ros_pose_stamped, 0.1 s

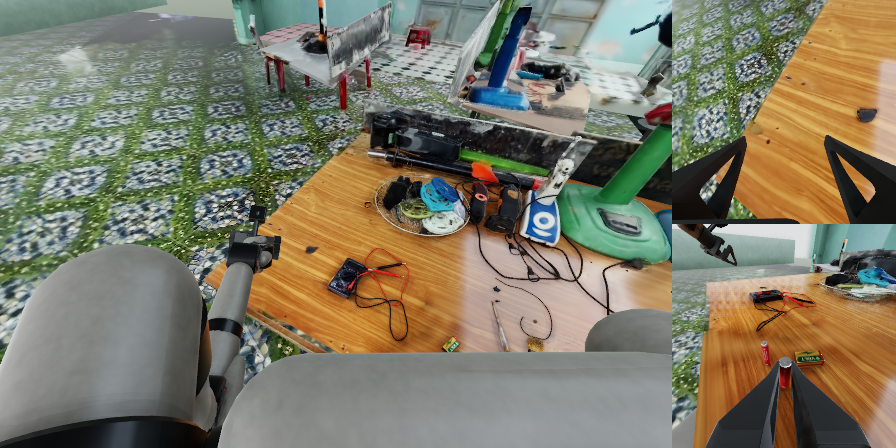R 259 -240 54, 83 51 -22, 53 -85 0, 12. L 587 287 121, 74 15 -66, 1 -98 -21, 89. Base. Camera 64 58 739, 70 -1 -72, -1 -100 0
right_pose: {position: {x: 0.2587, y: -0.2398, z: 0.0536}, orientation: {x: -0.750, y: -0.212, z: -0.602, w: 0.172}}
right_gripper: {position: 0.0125}
left_pose: {position: {x: 0.5872, y: 0.2871, z: 0.1212}, orientation: {x: -0.910, y: 0.040, z: -0.401, w: 0.099}}
left_gripper: {position: 0.0892}
base: {forward: 0.0000, left: 0.0000, turn_left: 0.000}

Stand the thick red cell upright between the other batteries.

right_pose: {position: {x: 0.2563, y: -0.2421, z: 0.0464}, orientation: {x: -0.753, y: -0.216, z: -0.597, w: 0.171}}
right_gripper: {position: 0.0056}
left_pose: {position: {x: 0.5872, y: 0.2871, z: 0.1212}, orientation: {x: -0.910, y: 0.040, z: -0.402, w: 0.098}}
base: {forward: 0.0000, left: 0.0000, turn_left: 0.001}
